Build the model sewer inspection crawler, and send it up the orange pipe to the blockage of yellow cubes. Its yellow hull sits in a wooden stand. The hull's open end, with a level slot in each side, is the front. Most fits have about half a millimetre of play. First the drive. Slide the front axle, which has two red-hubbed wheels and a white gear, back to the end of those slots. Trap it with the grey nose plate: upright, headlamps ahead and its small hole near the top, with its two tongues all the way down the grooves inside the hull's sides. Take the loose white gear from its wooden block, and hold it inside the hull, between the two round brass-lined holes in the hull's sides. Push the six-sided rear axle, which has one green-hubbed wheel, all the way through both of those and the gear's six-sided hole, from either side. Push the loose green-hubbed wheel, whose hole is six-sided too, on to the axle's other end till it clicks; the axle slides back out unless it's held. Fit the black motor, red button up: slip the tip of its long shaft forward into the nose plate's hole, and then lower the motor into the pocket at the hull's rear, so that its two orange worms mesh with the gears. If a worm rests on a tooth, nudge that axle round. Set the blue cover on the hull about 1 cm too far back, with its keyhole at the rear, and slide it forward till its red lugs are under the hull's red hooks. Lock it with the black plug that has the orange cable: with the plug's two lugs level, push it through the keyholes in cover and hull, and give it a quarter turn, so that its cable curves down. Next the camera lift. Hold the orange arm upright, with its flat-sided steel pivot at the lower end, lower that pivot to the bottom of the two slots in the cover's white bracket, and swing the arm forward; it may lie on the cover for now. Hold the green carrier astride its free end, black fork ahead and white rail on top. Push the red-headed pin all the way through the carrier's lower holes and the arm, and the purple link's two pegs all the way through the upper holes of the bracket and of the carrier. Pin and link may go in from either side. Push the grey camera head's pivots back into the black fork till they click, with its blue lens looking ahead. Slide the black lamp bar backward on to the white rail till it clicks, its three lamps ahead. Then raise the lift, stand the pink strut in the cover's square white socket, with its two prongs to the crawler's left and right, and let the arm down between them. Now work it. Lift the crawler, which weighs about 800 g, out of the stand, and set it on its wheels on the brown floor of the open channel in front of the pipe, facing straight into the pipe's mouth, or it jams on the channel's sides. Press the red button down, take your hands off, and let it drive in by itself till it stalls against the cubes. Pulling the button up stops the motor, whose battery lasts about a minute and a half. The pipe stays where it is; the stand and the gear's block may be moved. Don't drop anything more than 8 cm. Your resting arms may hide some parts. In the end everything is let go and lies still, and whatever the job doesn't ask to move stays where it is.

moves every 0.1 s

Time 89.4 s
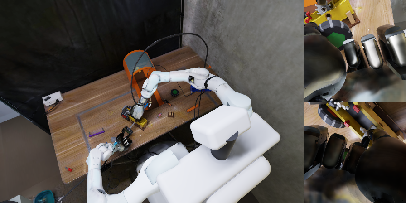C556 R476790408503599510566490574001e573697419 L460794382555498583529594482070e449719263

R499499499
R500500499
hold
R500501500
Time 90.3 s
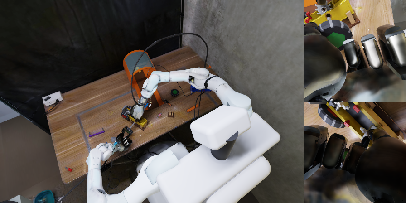C556 R476790408502599510566491575001e573697419 L460794382555498583529594482070e449719263

R500500500
hold
hold
hold
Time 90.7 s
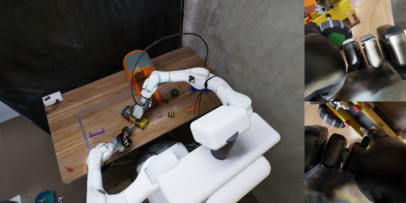C556 R476790408502599510566491575001e573697419 L460794382555498583529594482070e449719263

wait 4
R501500498501500499500
R502500497502500498500
R502503497
R501506497
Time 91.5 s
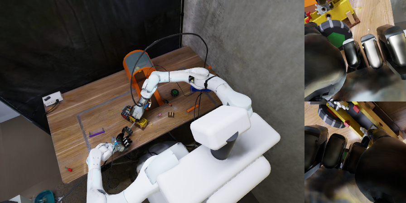C556 R476790408503599512566489574001e573697419 L460794382555498583529594482070e449719263

R502508498
R500500500500500500500
hold
R501500500
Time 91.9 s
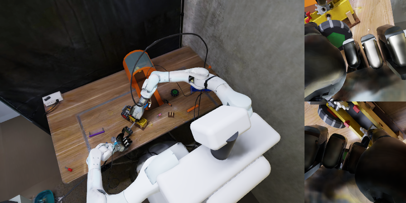C556 R476790408503599512566489574001e573697419 L460794382555498583529594482070e449719263

hold
R500497500
R500493500
R500491500
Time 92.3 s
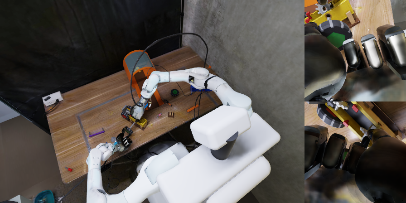C556 R476789408504599512566488574001e573697419 L460794382555498583529594482070e449719263

R499488501
R497490501
R497493501
R498495501
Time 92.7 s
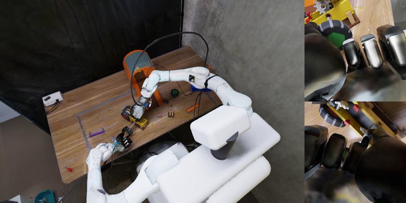C556 R477788408504599512566488574001e573696419 L460794382555498583529594482070e449719263

R498495500
R497495501
R497495501
R498496500
R499498500
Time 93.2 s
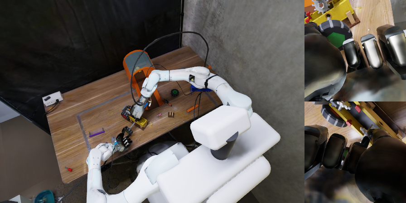C556 R476787408504599512566489574001e573696419 L460794382555498583529594482070e449719263

hold
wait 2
R500500500502502497500
R500500501503505494500
R498499499503506494500
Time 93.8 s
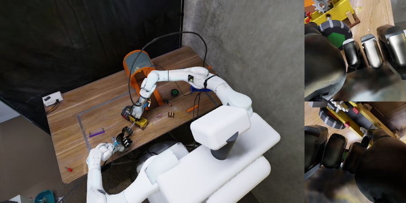C556 R477787409510599514569483571001e571695418 L460794382555498583529594482070e449719263

R498500500504506494500
R499501500504505493500
R500500499504505493500
R500502499502503496500
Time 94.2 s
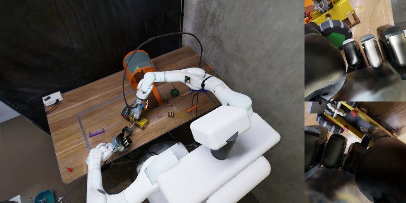C556 R477786409519597518572474564001e566694416 L460794382555498583529594482070e449719263

R499503499
R500504501e497495499
R501504500e497495500
R501502501497500502500
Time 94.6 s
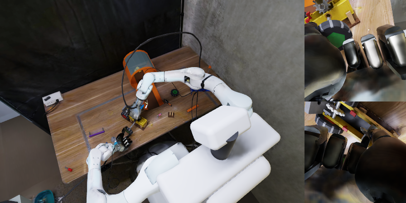C556 R476787408519597517572475564001e566694416 L460794382555498583529594482070e449719263

R500501500492500506500
R501502503489501507500
R502502503489501507500
R502502503489501507500
